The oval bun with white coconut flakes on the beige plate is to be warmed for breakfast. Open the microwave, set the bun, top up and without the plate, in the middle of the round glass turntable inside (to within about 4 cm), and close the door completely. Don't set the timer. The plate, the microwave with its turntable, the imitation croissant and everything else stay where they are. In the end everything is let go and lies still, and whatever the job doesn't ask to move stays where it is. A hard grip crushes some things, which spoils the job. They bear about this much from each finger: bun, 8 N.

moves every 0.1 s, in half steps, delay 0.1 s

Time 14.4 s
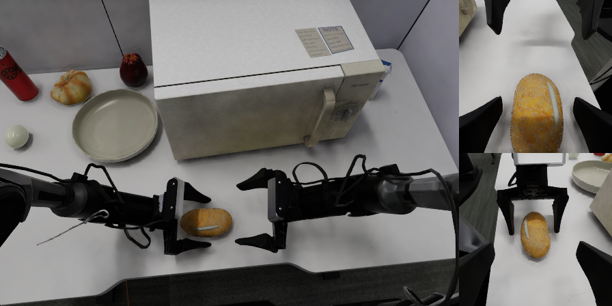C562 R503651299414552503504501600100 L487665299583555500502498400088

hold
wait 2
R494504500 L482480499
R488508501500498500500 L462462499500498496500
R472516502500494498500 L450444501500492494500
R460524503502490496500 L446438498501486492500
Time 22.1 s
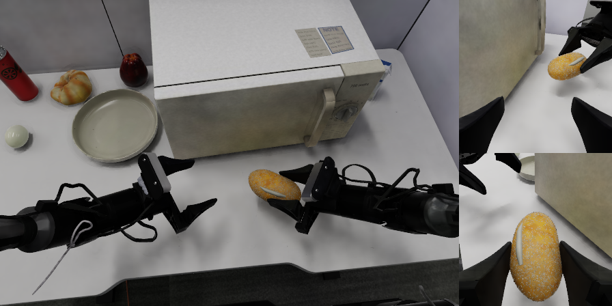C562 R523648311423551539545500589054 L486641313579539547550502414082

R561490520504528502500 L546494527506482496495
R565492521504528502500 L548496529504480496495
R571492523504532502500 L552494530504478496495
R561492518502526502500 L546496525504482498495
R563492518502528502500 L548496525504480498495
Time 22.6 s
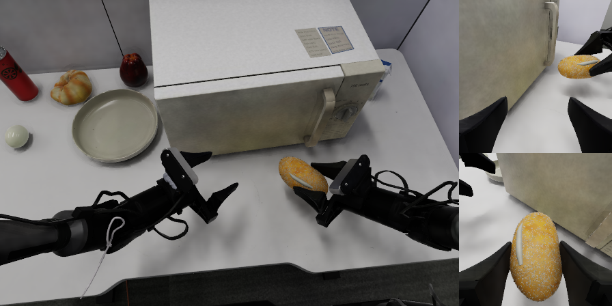C562 R537646316433549556564499577054 L495639318573535559562503422074

R571490521504530502500 L554496528504478496495
R561494516502526502500 L550496524504482498495
R563492516502528502500 L552496524504480498495
R569492517502530502500 L556496524502478498495
R561494516502526502500 L551498520502480498495
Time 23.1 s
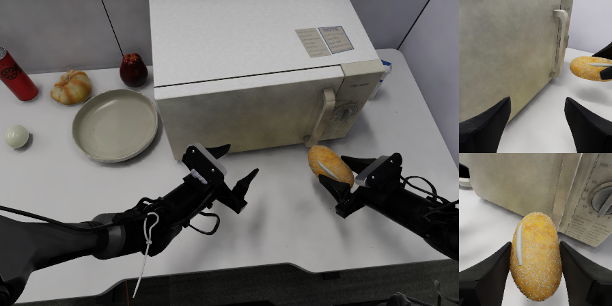C562 R551644320447547570579498561054 L505638322565531569572503431065

R565492517502528502500 L553496520502478498495
R573490519504530504500 L559496522504476498495
R569490521504528504500 L555496518504478498495
R573488523504530504500 L557494518504478498495
R578488526504532504500 L561492520504476496495
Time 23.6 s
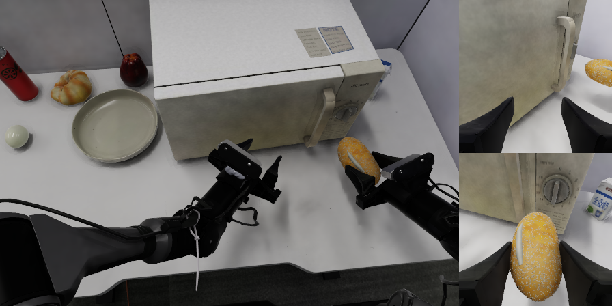C562 R565643323462545581590499543054 L516637326554529579582503443057

R576488527504530502500 L559490518506476498495
R582486528504530502500 L559490518506474498500
R586488526502532504500 L561490518506472498500
R585492524500530504500 L559490516504474498500
R559498516498520504500 L555492514504476500500
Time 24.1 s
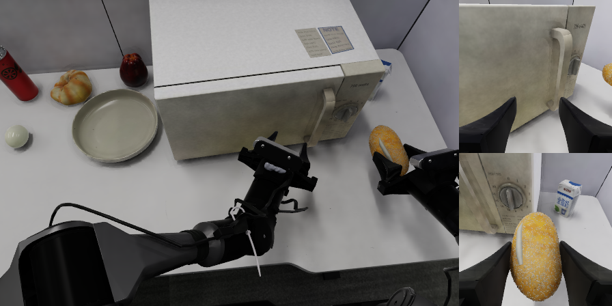C562 R580640327479542588597500524054 L529634331540525588591501458052

R533504510498510502500 L547494511502478500500
R516506507 L541496509502480500500
R510506507 L534498504502484502500
R510504507 L528500502502486502500
R510504507 L524500500502490502500
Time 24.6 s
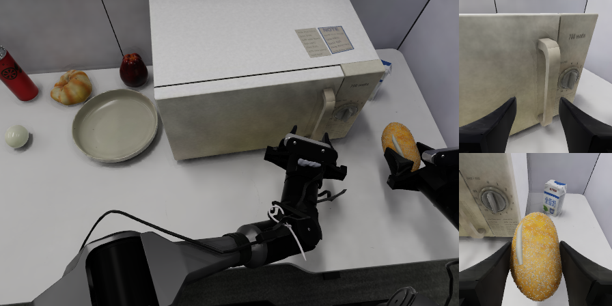C562 R585639328483542589598501518054 L538633334528524593596500472052

R508504505 L522500500502492502500
R506504502 L520500499502492502500
L520500497502492502500
L522500498502492500500
L518502495502494502500
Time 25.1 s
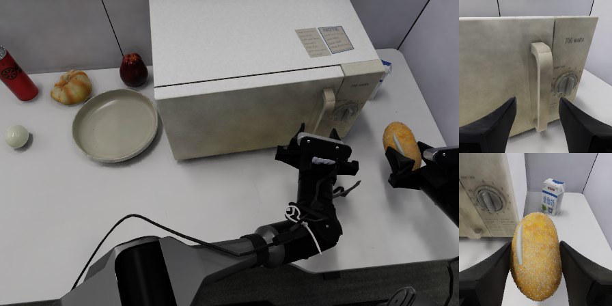C562 R586640329484542589599502517054 L542632335522523595598500478052

L512504495
L508504495
L506504494
L507502492
L504502494
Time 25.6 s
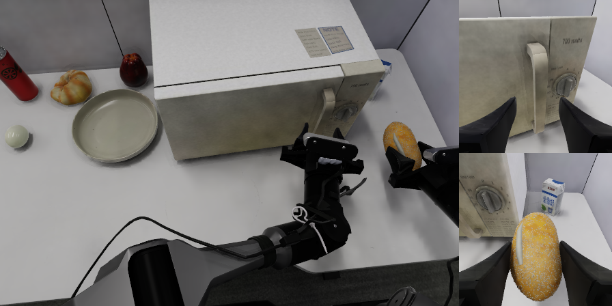C562 R586640329484542589599501517054 L543632335519523595598501480052

L504502496
hold
hold
hold
hold
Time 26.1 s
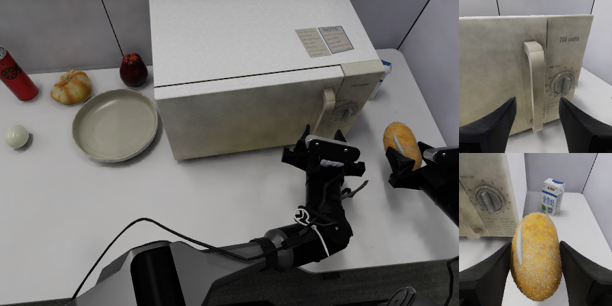C562 R586640329484542589599501517054 L544632334519522596598501480052

L503502514500500498494
L506504528500500498494
L507506537
L505508536
L502506526
L502506522498502502493
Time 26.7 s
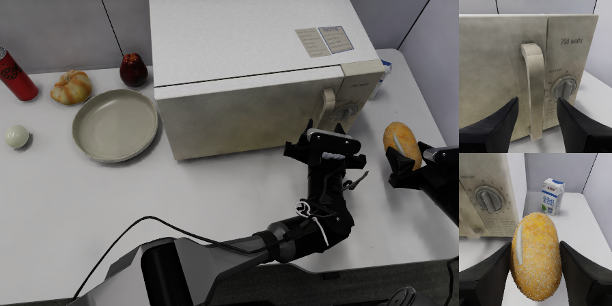C562 R586640329484542589599501517054 L545633339519522596598501481046

L505504520498502500493
L506504523
L504506524
L504506524
L503506518
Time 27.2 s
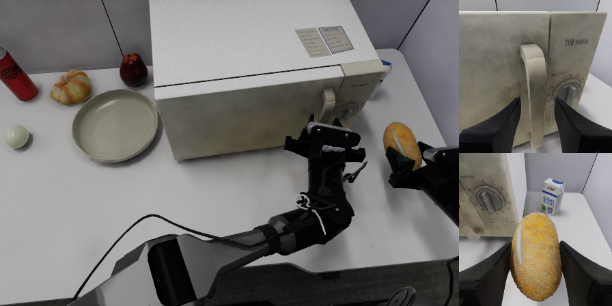C562 R586640329484542589599501517054 L546633342518522596598501481040

L501504514500502502461
L501502510500502500461
L501502508500502500476
L502502506500504500482
L502502506500504500482
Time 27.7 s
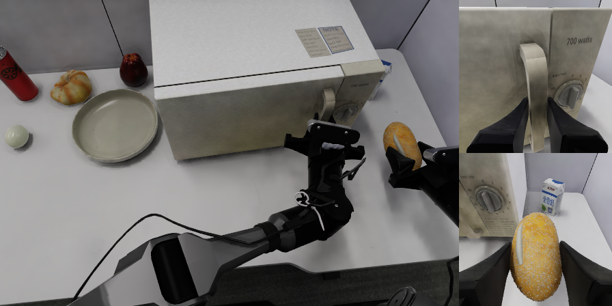C562 R586640329484542589599501517054 L546634343518522596598501482020

L502502506500502500482
L502502506
L504502504
L504500502
L506500502
L504502502
L504500502
L506502502
L504500502
L503500480500512500490
L503502460500518500490
L499502434500526500490
L494502419500528502490
L492502417500530502490
L486502417502530502490
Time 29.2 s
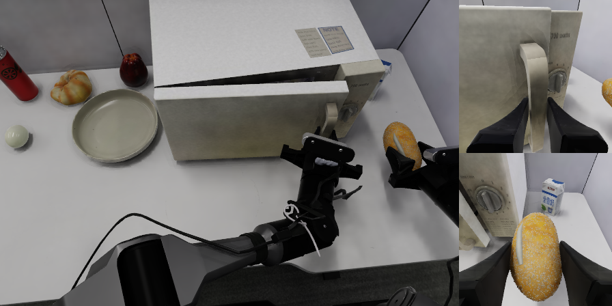C562 R586640329484542589599501517054 L545634333532522592594500467020

L480502416502530502490
L480500418502528500490
L475500420502530500490
L469502420500530500490
L467502422500530500490
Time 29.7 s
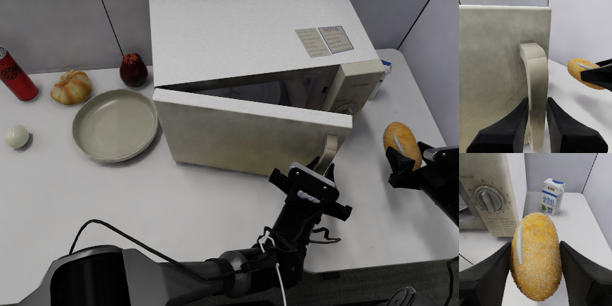C562 R586640329484542589599501517054 L542634316552523582584500447020

R486500499 L465500421500530500490
R472502496502498500500 L461500423502530500490
R462504493 L459500427502528500490
R443506486502494500500 L453500429502528498490
R427504483504492502500 L449500428502530498490
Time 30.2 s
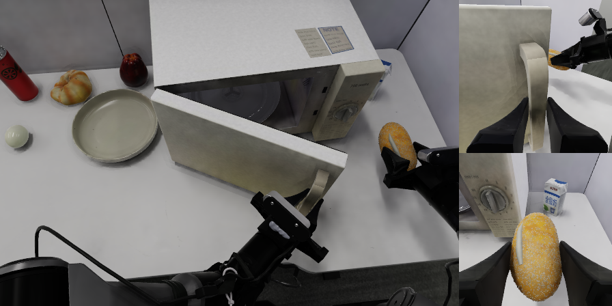C562 R583641329484542589598502517054 L534634300569524568570500429020

R421506480504490500500 L449500432502528498490
R419504480504490500500 L444500436502528498490
R419500480506488500500 L440498438502530498490
R423498483506488502500 L438498440502528498490
R427496487506490502500 L434498443500528498490
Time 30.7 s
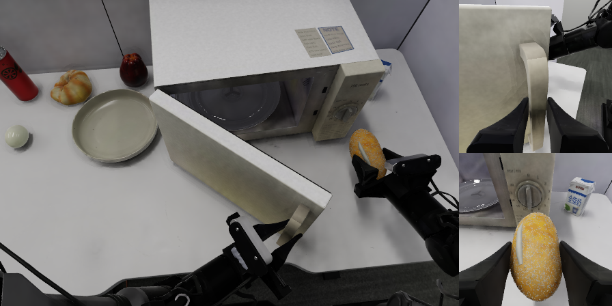C562 R567642326477541588597502524054 L523634286583524551553500415020

R428494493508490503500 L432498447500530498490
R434494495508490503500 L431498449500528496490
R428496503508490503500 L435498457502526496490
R419502510506488502500 L436496463500524496490
R439502508504492502500 L454496475500516496490
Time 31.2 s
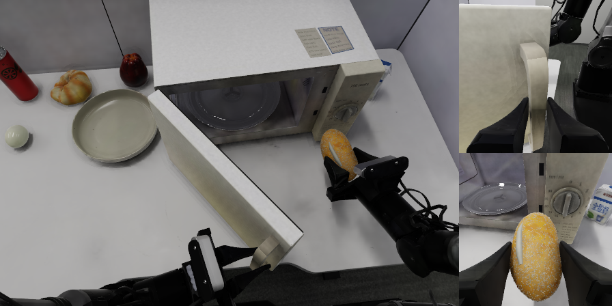C562 R552642326469537588595502532054 L510634274592524532533500406020

R441498518506494502500 L473496488500508496490
R430496525508494503500 L490496499
R430494525508494503500 L496494504
R430492527510498501500 L496496504
R428494527510498501500 L496496506
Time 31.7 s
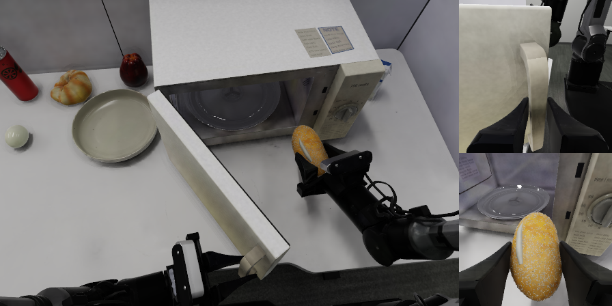C562 R539643330465535587593502537054 L506634272594523526527499404020

R430496525510498501500 L496496506
R455494517506498502500 L498496504
R461494513506498502500 L498496504
R461494511 L498496504
R461496509 L500496504
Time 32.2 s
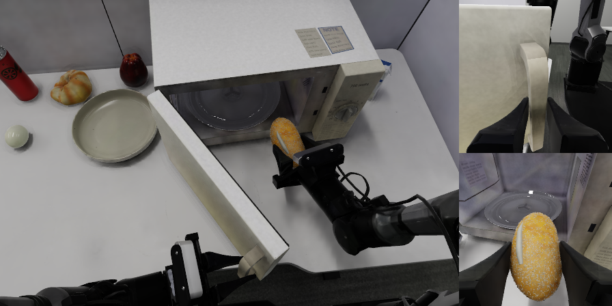C562 R528644334464532588593501537054 L506634272594523526527499404020

R467494508506498500500 L500496504
R472496506 L500496504
R474496504 L500496504
R476494504 L502496504
R476494504 L502496504
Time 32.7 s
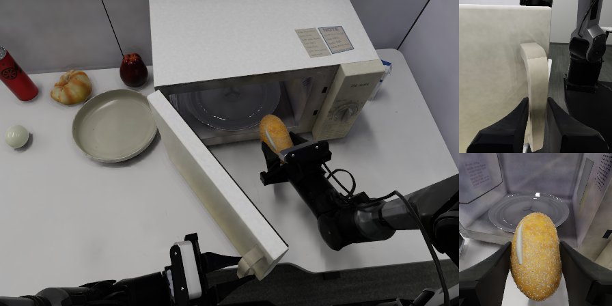C562 R523644336464530588593501537054 L506634272594523526527499404020

R478494504504498500500 L502496504
R482496503 L502496504
R486496499 L502496504
R490496497 L502496504
R490496497 L502496504
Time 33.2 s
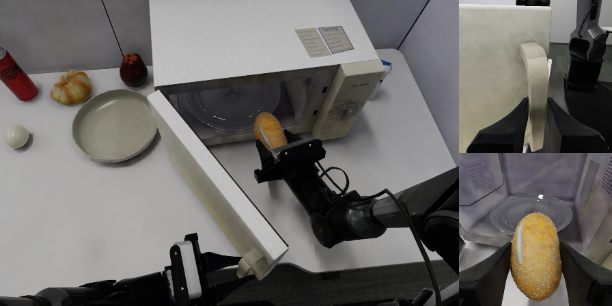C562 R521644337464530589593500537054 L506634272594523526527499404020

R492496497 L500498502
R492496497 L500498502
R494496498 L502498502
R496496500 L500498502
R498496500
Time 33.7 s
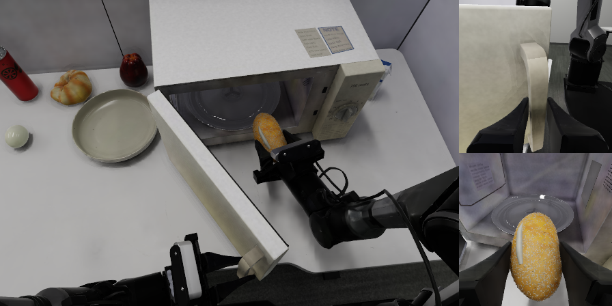C562 R520644337464529588593500538054 L506634272594523526527499404020

hold
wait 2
R488500521
R479500541
R470504562
R471512572
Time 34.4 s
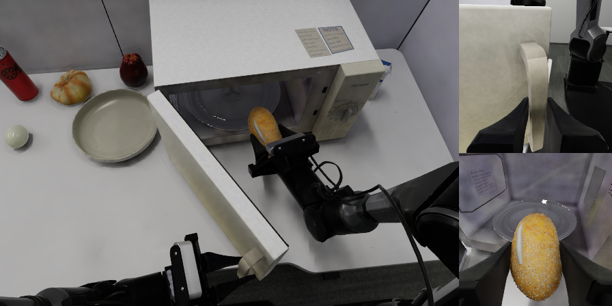C562 R517642341463527589593501538054 L506634272594523526527499404020

R469516576
R480516551
R480518551
R478518561
R473518576
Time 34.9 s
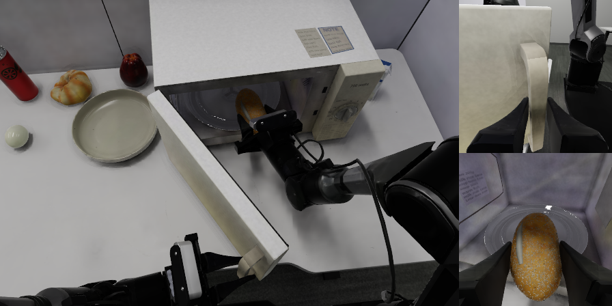C562 R511644355463527589593501538054 L506634272594523526527499404020

R484514553
R484518553
R482520559494500496500
R479520565494500496500
R489518549494500496500
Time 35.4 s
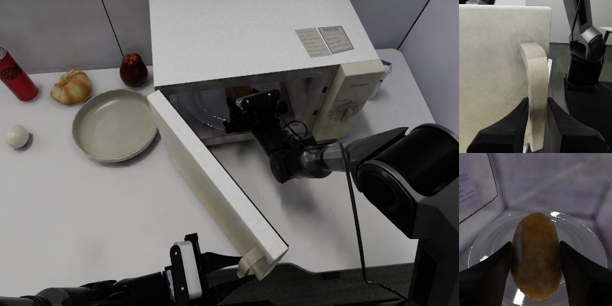C562 R505646368463528589593501538054 L506634272594523526527499404020

R493518542492500495500
R493516538492500495500
R494514534492500495500
R496512530492500495500
R502512522492500497500
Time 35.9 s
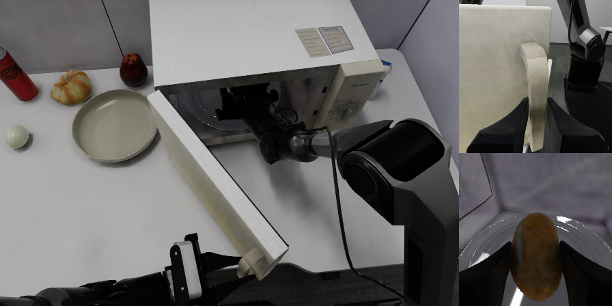C562 R501648376463531588592500539054 L506634272594523526527499404020

R505514518492502497500
R505516516492502497500
R503516516492502497500
R505516516490502497500
R507518517490502497500
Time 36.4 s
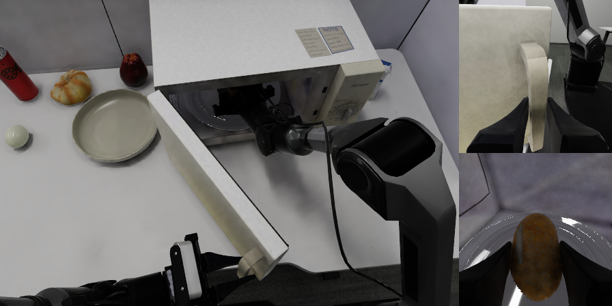C562 R499650379463534587592500539054 L506634272594523526527499404020

R507516511492502497534
R510512507494502498534
R510510503496502498521
R510508503
R510508503
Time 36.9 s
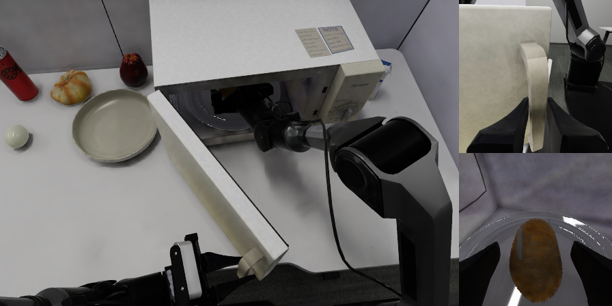C562 R499651381464536586592500539087 L506634272594523526527499404020

R510508503
R508506503
R506504500
hold
hold
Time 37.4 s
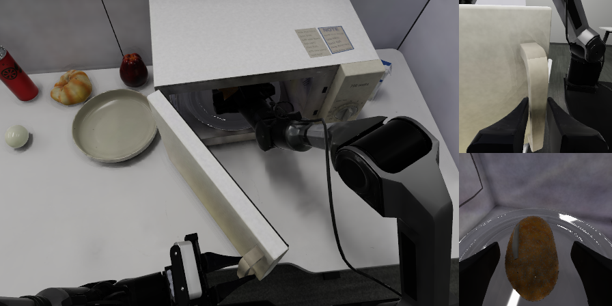C562 R500652381465537586592500538087 L506634272594523526527499404020

hold
R508494478
R515486459504500502500
R525484436
R525478424508500505500
R524476415508498505500
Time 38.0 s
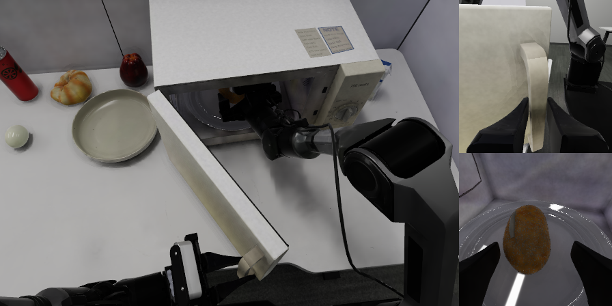C562 R505652375466538586593500537087 L506634272594523526527499404020

R512478439508496505500
R512478439506496504500
R515478429506496502500
R520480415506496502500
R512482439506498502500
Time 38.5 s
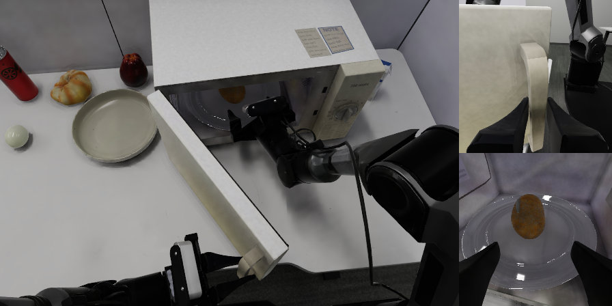C562 R510650361466537587593499537087 L506634272594523526527499404020

R518478441504500504500
R527476436502500506500
R535474422
R524480444
R535480456502500504500
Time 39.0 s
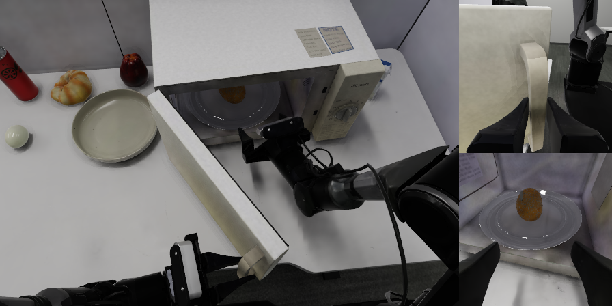C562 R516648348465536587593500537087 L506634272594523526527499404020

R553478462500502506500
R569478457498502506500
R550482467
R552484472500502504500
R562484472500504504500
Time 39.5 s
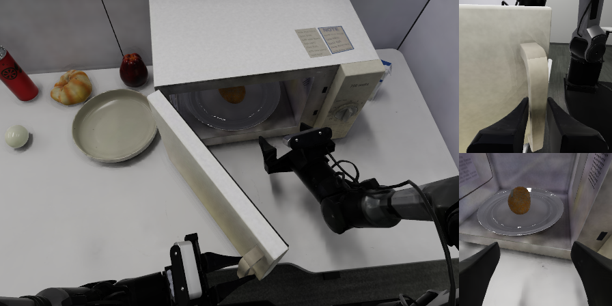C562 R527645341467537587594503535087 L506634272594523526527499404020

R576484467498506502500
R552490474
R552492476498504502500
R562492474498506502500
R578490471498508502500
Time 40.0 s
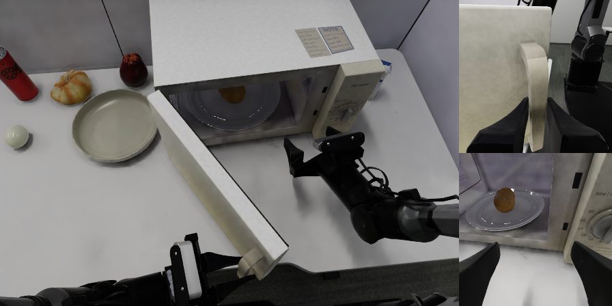C562 R541642337471537588595504530087 L506634272594523526527499404020

R554494476
R552494478498504500500
R562492476498508500500
R576490473498510500500
R550494477498506500500
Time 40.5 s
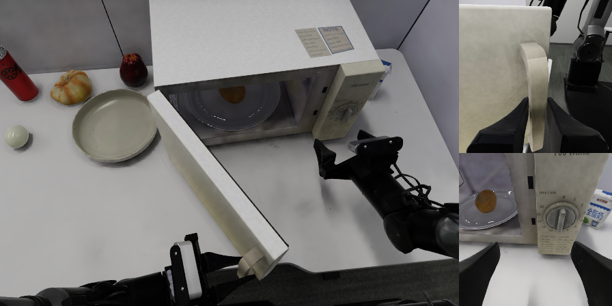C562 R556639334478537590597504522087 L506634272594523526527499404020

R548492477498508500500
R560488476498510498500
R576486475498516500500
R548494477498508500500
R546486479500508500500
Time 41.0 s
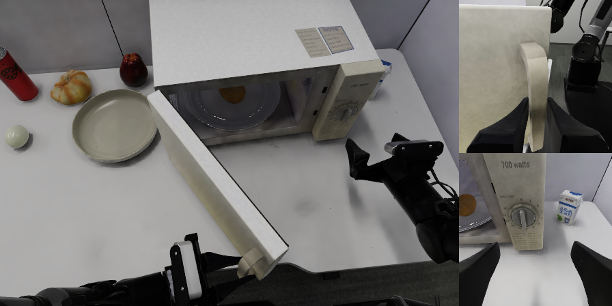C562 R570636331487537592599503513087 L506634272594523526527499404020

R554474480502512498500
R560466478502514500500
R541472485502510498500
R553452486504514498500
R573430483508520497500
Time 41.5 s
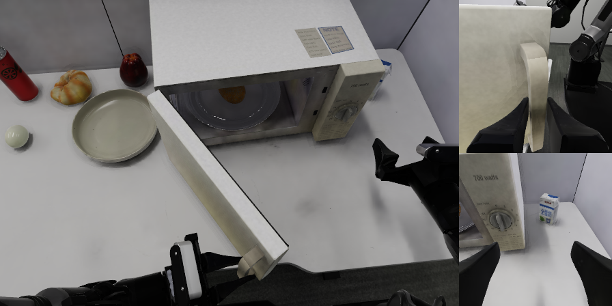C562 R581631328496535593600502503087 L506634272594523526527499404020

R557442486506516498500
R525472492502506498500
R504492496
R500496498
R500496498
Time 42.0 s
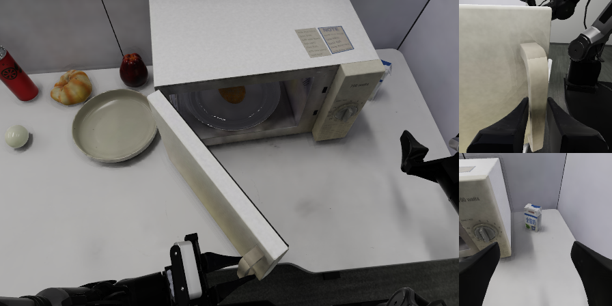C562 R590623326504533594600501496087 L506634272594523526527499404020

R500494498
R498496500
hold
hold
hold
